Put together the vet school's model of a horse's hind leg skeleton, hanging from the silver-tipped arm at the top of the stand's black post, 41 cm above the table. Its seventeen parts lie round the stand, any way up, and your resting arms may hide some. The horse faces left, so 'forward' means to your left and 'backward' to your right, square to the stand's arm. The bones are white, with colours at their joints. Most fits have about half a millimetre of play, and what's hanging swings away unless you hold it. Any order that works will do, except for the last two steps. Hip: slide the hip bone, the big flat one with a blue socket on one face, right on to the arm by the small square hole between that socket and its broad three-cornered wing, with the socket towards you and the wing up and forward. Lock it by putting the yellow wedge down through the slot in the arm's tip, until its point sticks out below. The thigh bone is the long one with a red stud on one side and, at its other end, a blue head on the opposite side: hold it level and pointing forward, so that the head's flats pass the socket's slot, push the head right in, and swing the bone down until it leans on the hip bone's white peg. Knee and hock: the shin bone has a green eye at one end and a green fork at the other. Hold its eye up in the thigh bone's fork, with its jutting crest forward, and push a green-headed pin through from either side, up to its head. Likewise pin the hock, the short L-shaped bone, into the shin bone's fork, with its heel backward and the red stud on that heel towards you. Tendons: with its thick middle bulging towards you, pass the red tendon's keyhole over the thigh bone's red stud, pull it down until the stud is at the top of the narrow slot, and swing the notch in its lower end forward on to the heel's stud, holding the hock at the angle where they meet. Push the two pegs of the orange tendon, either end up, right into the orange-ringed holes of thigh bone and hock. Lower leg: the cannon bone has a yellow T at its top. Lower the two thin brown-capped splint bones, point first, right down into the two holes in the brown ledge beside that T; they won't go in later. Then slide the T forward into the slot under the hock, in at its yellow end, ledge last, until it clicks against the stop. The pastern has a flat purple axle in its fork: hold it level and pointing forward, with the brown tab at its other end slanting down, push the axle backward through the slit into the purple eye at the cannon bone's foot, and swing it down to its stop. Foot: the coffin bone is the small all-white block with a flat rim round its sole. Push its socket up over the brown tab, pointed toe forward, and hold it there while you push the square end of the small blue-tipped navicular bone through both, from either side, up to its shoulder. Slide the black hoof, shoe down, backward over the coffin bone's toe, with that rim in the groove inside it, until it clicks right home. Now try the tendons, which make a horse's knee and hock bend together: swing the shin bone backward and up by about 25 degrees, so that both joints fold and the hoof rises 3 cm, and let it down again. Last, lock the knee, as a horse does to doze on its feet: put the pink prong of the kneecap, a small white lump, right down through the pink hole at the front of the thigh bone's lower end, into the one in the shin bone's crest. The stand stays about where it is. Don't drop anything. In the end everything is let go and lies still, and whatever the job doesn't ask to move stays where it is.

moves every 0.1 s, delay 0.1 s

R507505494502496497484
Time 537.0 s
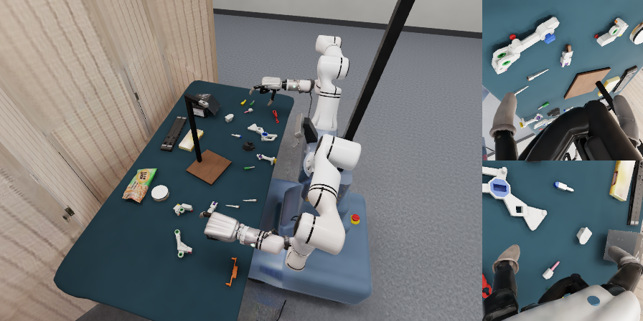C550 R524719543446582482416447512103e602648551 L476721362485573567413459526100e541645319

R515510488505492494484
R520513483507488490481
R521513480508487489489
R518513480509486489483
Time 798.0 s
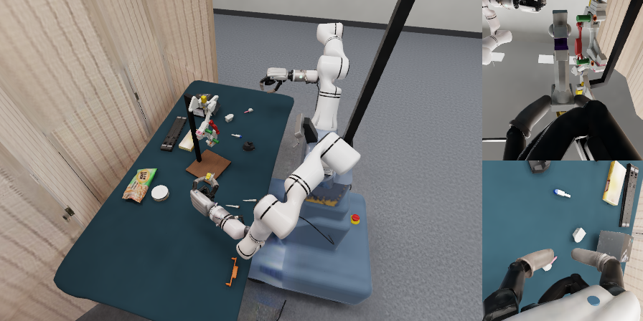C550 R530705541447583481415448510021e601634551 L467708403521464591404508525024e518653336

R458512468504481498500
R459508456504481498500
R464505451505482498500
R470503445505482498500
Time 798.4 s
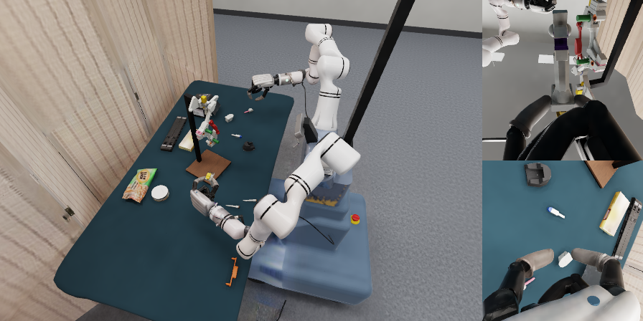C550 R515710531455586474414451486021e588636552 L467708403521464591404508525024e518653336

R473503444505483498500
R477502442505484498500
R480502442506486498500
R484504441506486498500
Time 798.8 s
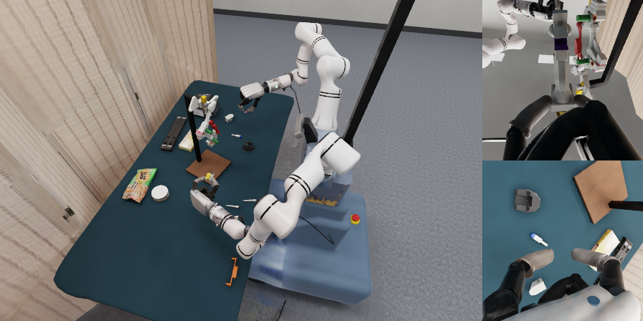C550 R503712506465590472420456460021e575634549 L467708403521464591404508525024e518653336

R486505440506486498500
R488506440506487499500
R489506439506487499500
R492508439506487498500
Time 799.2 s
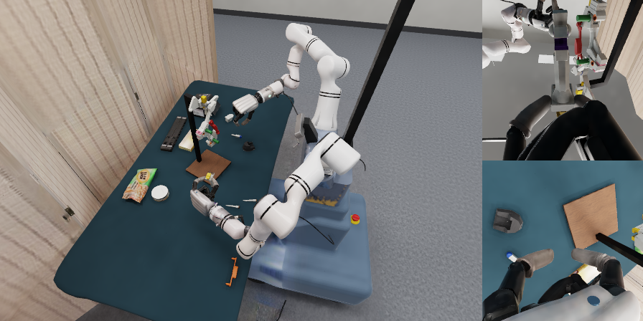C550 R497714483471593476428463441021e563634545 L467708403521464591404508525024e518653336

R494509439506487499500
R496511439507488499500
R497513439507488499500
R499515438507488499500
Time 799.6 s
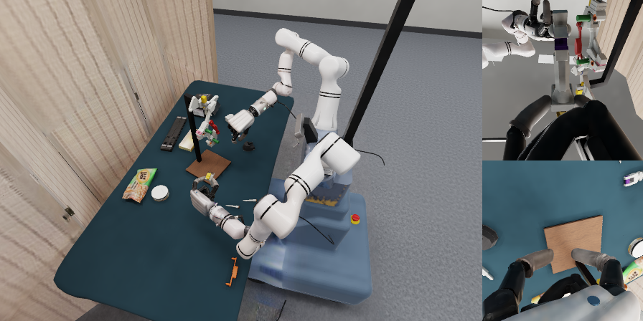C550 R494718459475595482440470426021e550638536 L467708403521464591404508525024e518653336

R500517440508488500500
R502519440508487500500
R503520441508487500500
R504524442509488501500
